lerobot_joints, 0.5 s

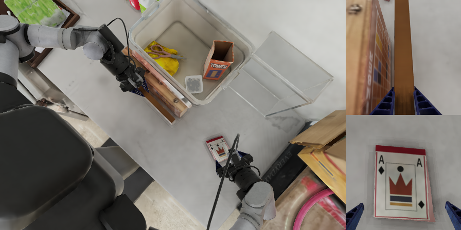R joints -30 -70 41 -60 61 -60 -4, 369 -400 72, 21 52 -83, 93 -37 0, 103. L joints -39 64 -46 -109 100 50 148, 321 65 174, -1 -73 -68, -100 4 -3, 24. Camera 249 -168 1019, 10 9 -99, 68 -74 0
{"right_j1.pos": -30.5, "right_j2.pos": -70.3, "right_j3.pos": 41.1, "right_j4.pos": -60.2, "right_j5.pos": 61.1, "right_j6.pos": -59.8, "right_j7.pos": -4.5, "right_grip.pos": 100, "left_j1.pos": -39.2, "left_j2.pos": 64.1, "left_j3.pos": -46.3, "left_j4.pos": -108.9, "left_j5.pos": 100.0, "left_j6.pos": 50.0, "left_j7.pos": 148.5, "left_grip.pos": 23}

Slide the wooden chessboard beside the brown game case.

{"right_j1.pos": -30.5, "right_j2.pos": -70.3, "right_j3.pos": 41.1, "right_j4.pos": -60.2, "right_j5.pos": 61.1, "right_j6.pos": -59.8, "right_j7.pos": -4.5, "right_grip.pos": 100, "left_j1.pos": -35.1, "left_j2.pos": 64.4, "left_j3.pos": -41.1, "left_j4.pos": -108.1, "left_j5.pos": 100.5, "left_j6.pos": 52.3, "left_j7.pos": 151.6, "left_grip.pos": 0}
